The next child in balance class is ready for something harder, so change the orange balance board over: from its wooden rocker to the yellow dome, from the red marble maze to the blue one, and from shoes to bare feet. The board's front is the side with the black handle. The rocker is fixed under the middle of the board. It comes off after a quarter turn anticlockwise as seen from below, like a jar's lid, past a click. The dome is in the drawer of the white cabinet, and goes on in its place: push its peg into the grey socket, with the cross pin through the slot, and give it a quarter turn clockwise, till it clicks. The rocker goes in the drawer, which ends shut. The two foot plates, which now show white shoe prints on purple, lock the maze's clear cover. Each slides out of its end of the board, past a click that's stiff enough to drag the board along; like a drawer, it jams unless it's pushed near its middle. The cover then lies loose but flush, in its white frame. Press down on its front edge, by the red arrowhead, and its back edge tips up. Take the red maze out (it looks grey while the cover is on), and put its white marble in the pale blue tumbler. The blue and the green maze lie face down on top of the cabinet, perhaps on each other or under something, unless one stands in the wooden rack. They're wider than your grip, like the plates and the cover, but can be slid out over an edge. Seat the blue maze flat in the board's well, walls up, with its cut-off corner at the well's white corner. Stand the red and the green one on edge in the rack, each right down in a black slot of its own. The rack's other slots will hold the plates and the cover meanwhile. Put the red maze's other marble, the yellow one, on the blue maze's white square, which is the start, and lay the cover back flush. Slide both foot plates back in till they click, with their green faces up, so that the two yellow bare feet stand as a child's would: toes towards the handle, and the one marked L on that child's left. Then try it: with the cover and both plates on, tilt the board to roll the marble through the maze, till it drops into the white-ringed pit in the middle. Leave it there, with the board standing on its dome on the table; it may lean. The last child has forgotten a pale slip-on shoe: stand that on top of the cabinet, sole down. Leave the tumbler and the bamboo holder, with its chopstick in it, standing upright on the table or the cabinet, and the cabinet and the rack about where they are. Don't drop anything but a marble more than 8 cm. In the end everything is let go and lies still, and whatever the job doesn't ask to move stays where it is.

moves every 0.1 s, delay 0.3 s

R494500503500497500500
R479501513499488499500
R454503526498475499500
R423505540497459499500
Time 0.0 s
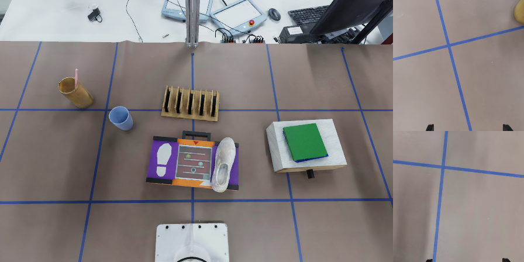C569 R713653313508600500599492511087 L299648306504600508597498477088

R390509549496444499500
R405508540497452499500
R383512539496443500500
R362516533496436501500
R386513524496448502500
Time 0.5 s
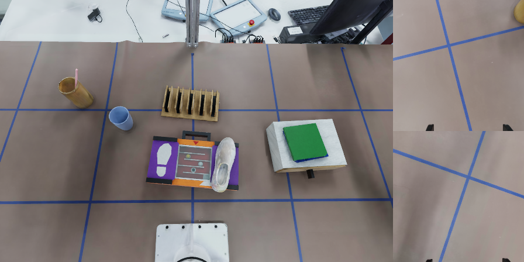C569 R698655321509600500592492539087 L299648306504600508597498477088

R365516517496440503500
R399512509497456503500
R381514502497449504500
R370515494497446505500
R393512493498456504500
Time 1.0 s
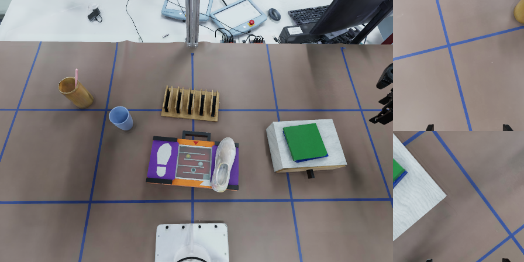C569 R662659330508600501554495584087 L299648306504600508597498477088

R390512487498455505500
R401510484498459505500
R418508484499466504500
R441505488499476503500
R464502492500485502500
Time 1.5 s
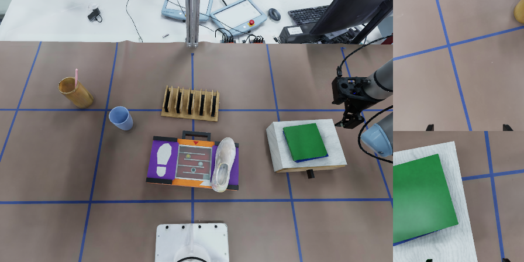C569 R628663328503600501508499600087 L299648306504600508597498477088

R480501496500492501500
R490500498500496501500
R495499499
R497499500
R498499500
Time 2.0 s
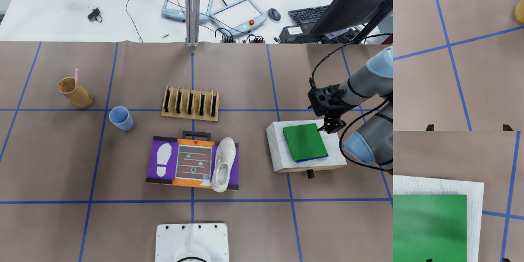C569 R612665325500600500484500599087 L299648306504600508597498477088

hold
hold
hold
hold
hold
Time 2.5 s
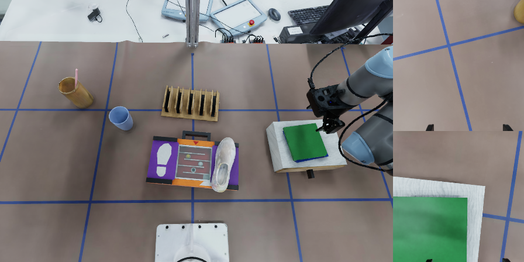C569 R611665325500600500483500598087 L299648306504600508597498477088

R498505503500501500468
R496510506500501500468
R494514509500501499468
R495513507
R494515508500500499460
R494515508500500500460
R493516509500500500468
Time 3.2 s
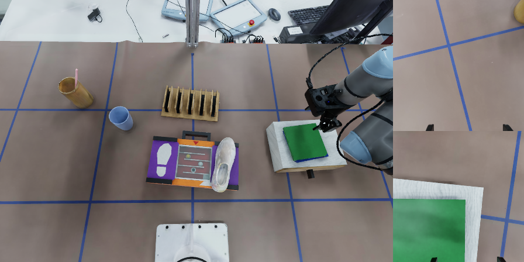C569 R610666325499600500483500599077 L299648306504600508597498477088

R494515508500500500467
R495515508500500500460
R495515507500500500468
R496514506500500500477
R496514506500500500477
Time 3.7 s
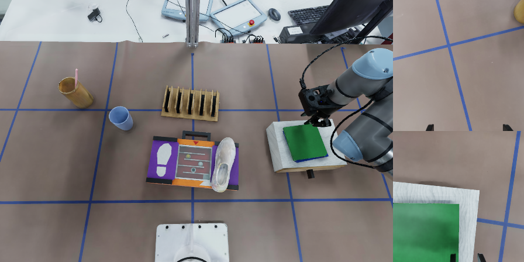C569 R607670328500600500483500599027 L299648306504600508597498477088

R497511504500500499487
R498511503
R500510502
R500510501
R501510500
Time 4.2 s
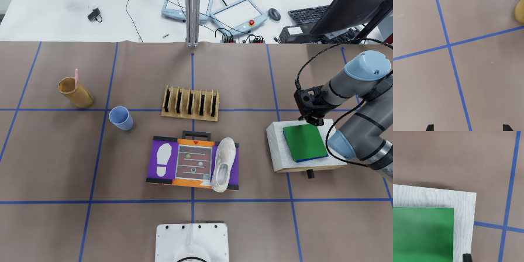C569 R606674330500600500483500599000 L299648306504600508597498477088

R501509500
R501509499
R501509499
R501508499
R502508499
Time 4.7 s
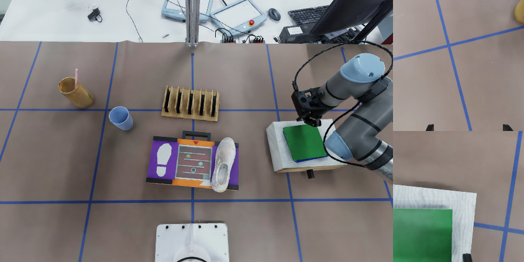C569 R605676330500600500483500598000 L299648306504600508597498477088

R502507499
R502506499
R502506499
R502506499
R502506500
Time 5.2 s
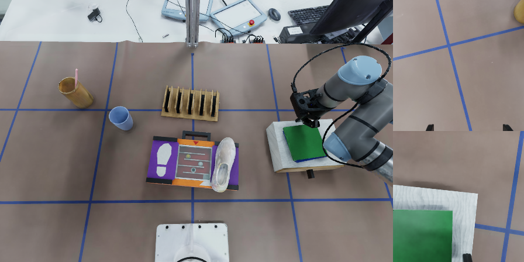C569 R605678330500600500483500598000 L299648306504600508597498477088

R502506500
R502506500
R502506499
R502506499
R502505499
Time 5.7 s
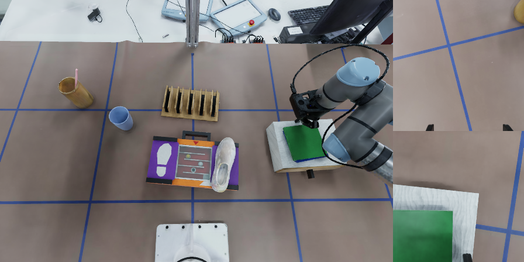C569 R605680330500600500483500598000 L299648306504600508597498477088

R502506499
R502505499
R502504499
R502503500
R502502500
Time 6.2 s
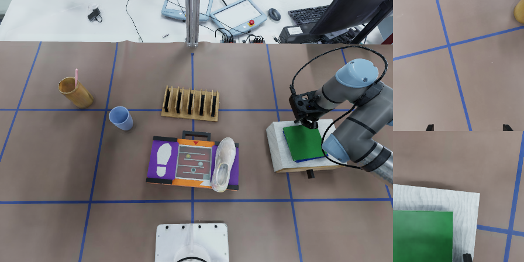C569 R605681330500600500483500598000 L299648306504600508597498477088

R502502500
hold
hold
hold
hold
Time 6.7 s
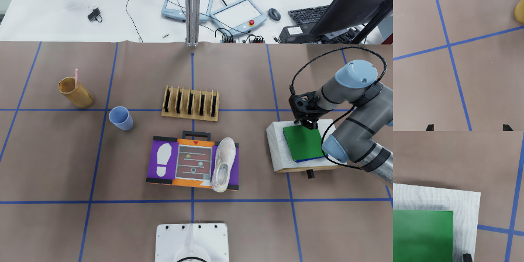C569 R606682330500600500483500599000 L299648306504600508597498477088

hold
R499501500
hold
R499502500
R499502500
R499503500
R499503500
R499503500
R500503500
R500500500
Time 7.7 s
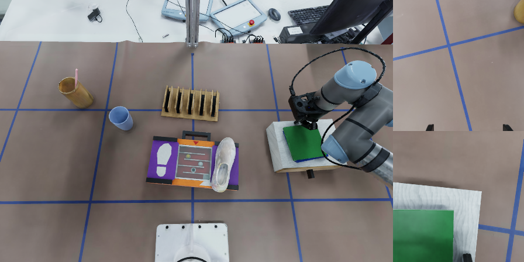C569 R606683330500600500483500599000 L299648306504600508597498477088

hold
R500499500
R500498499
R500497500
R500496500
R500496500
R499497501
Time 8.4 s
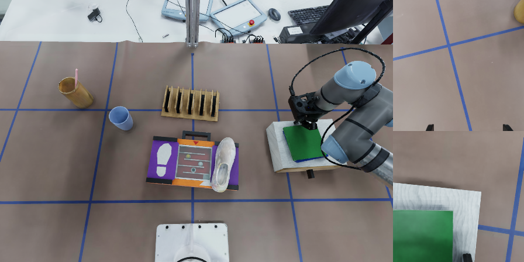C569 R606683330500600500483500599000 L299648306504600508597498477088

R499491501
R499485501
R500486495
R501488489
R502492484
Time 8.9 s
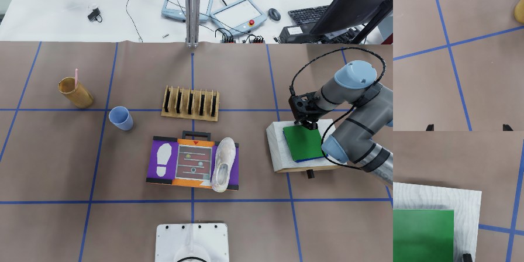C569 R606682330501600500483500599000 L299648306504600508597498477088

R503496480
R503498477
R503499477
R503499477
R503500476
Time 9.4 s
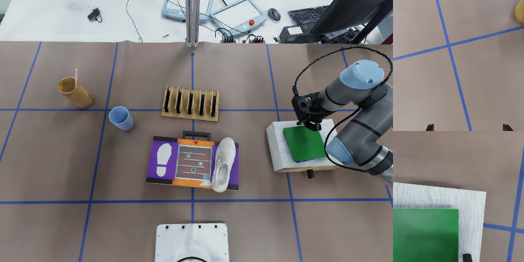C569 R606679327500600500483500599000 L299648306504600508597498477088

R503500477
R503500476
R503500476
R502500476
R502500482
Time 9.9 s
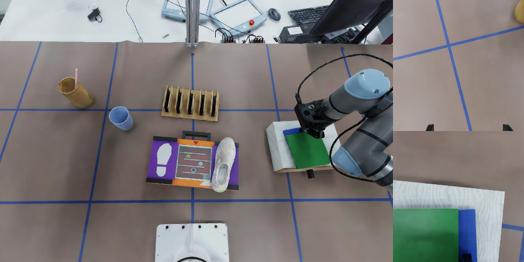C569 R608679320501600500483500599000 L299648306504600508597498477088

R501499488
R499489497
R498479504
R501468491500500501514
R503458477500500501507
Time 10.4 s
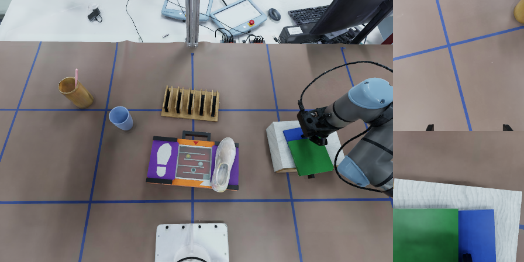C569 R609679314501600500483500599000 L299648306504600508597498477088

R506453462500500501515
R508450451500500500515
R509449445500500500513
R509448442500500500513
R509448440500500500517
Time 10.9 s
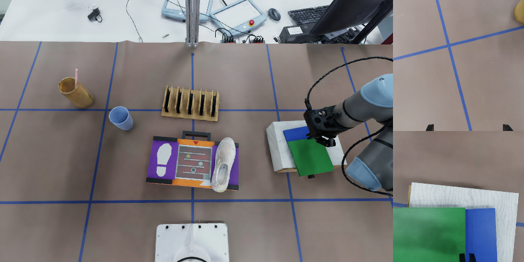C569 R609670309500600500483500599009 L299648306504600508597498477088

R509447440500500500514
R507460454500500500510
R504472469500500500507
R502484482
R501492491
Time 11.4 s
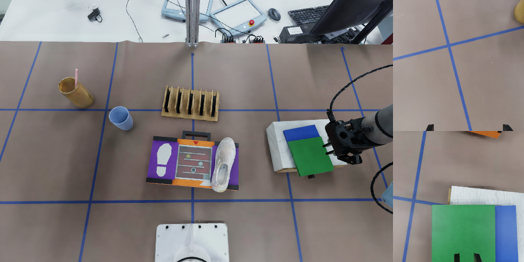C569 R612654292500600500483500599024 L299648306504600508597498477088

R500496496
R500498498
hold
hold
hold
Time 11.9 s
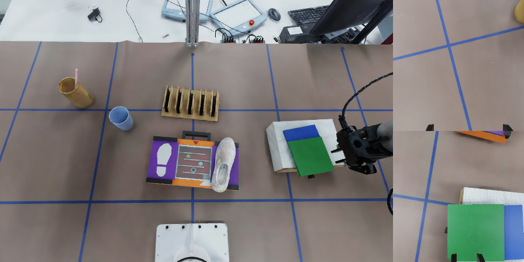C569 R613649287500600500483500599029 L299648306504600508597498477088

hold
R502503500500500499500
R506510499499499496500
R513521497498498490500
R523534494496497484500
R533545490495494476500
R543553486493491469500
R553557481492487462500
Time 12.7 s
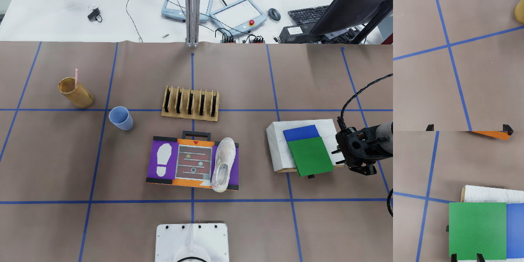C569 R615651286503600499482501598029 L299648306504600508597498477088

R560555477491482456500
R565549474490477451500
R565539474488471447500
R562527476487464444500
R553513481485458441500
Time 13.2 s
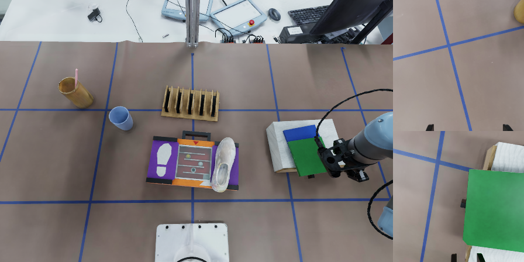C569 R628666281536593495475515596029 L299648306504600508597498477088

R539500488483452440500
R520489495482447440500
R498482501480443441500
R475479505479441443500
R452480505478439445500
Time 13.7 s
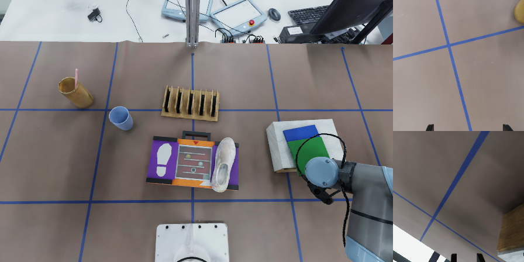C569 R646674275582557508460546579029 L299648306504600508597498477088

R433484503478439448500
R418490498478441451500
R409497491478443455500
R406504485480448459500
R409509479481453464500
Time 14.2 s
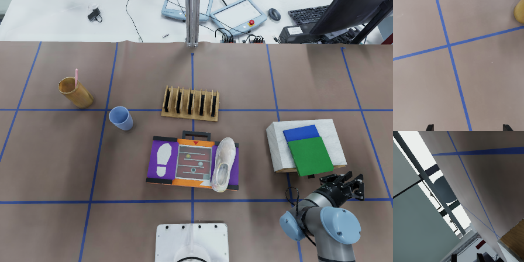C569 R642669275586515550460580544029 L299648306504600508597498477088

R418512476484460470500
R432512476487468476500
R450510480491476483500
R468507486494485489500
R481504491496491494500
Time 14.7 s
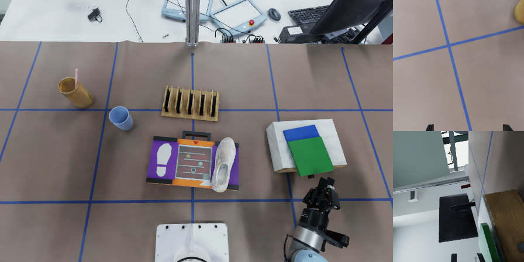C569 R613669271546499589488599508029 L299648306504600508597498477088

R490503495498496497500
R495502497
R498501499
hold
hold
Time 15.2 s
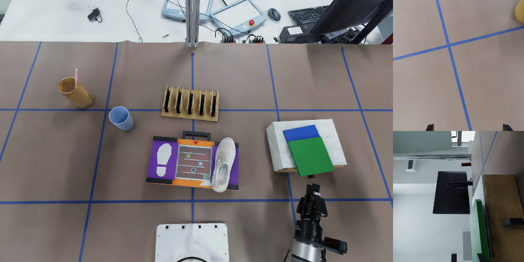C569 R604671267530500595499600500029 L299648306504600508597498477088

hold
R501504504
R503509508
R504513512
R504511511
R505512513
R505513513
R506515515
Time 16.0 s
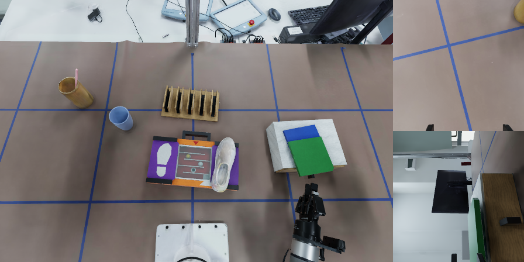C569 R603672268530500595500600500029 L299648306504600508597498477088

R505512512
R506510515
R507508517
R507506519
R508504521
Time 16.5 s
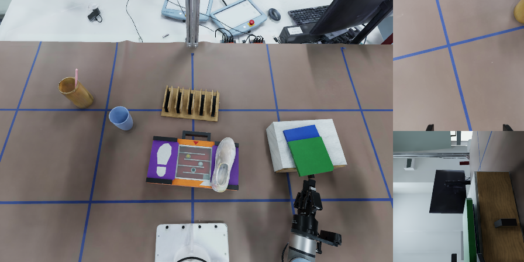C569 R604676272530500595500600500029 L299648306504600508597498477088

R508502522
R509501523
R507500519
R505500513
R503499508
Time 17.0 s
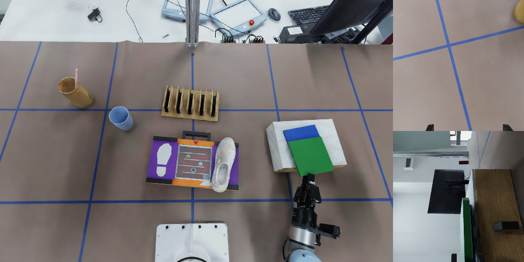C569 R606678277530500595500600500029 L299648306504600508597498477088

R502499504500500500470 L500500500500500500460
R501499503500500500470 L500500500500500500460
R501499502500500500470 L500500500500500500460
hold
R501500501500500500481 L500500500500500500465
